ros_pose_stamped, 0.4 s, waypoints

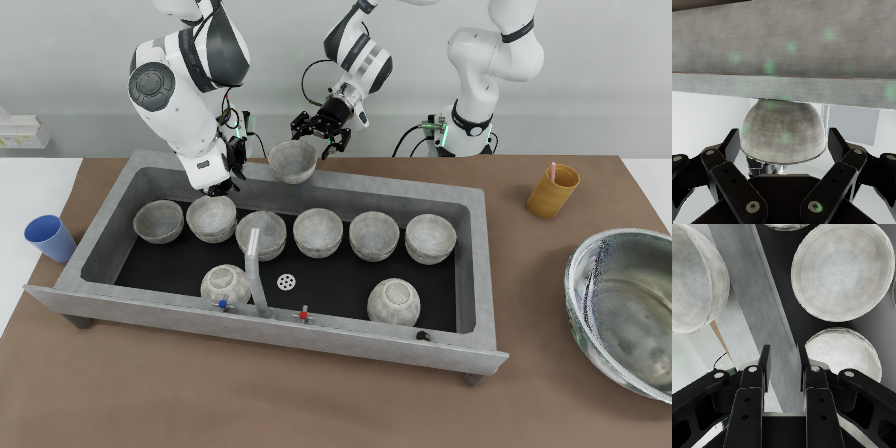R 434 -242 198, -30 16 -94, 83 -45 -34, 25. L 295 -98 153, 87 -48 -9, 48 87 -1, 87. Camera 1046 -44 895, -58 2 -81, 1 100 2
right_pose: {position: {x: 0.4335, y: -0.2417, z: 0.1975}, orientation: {x: -0.846, y: -0.504, z: 0.092, w: 0.147}}
right_gripper: {position: 0.0255}
left_pose: {position: {x: 0.2954, y: -0.0977, z: 0.1527}, orientation: {x: 0.180, y: 0.716, z: -0.174, w: 0.652}}
left_gripper: {position: 0.0871}

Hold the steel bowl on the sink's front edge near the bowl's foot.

right_pose: {position: {x: 0.4505, y: -0.3070, z: 0.1746}, orientation: {x: -0.841, y: -0.516, z: 0.096, w: 0.130}}
right_gripper: {position: 0.0258}
left_pose: {position: {x: 0.3167, y: -0.1117, z: 0.1427}, orientation: {x: 0.179, y: 0.721, z: -0.171, w: 0.647}}
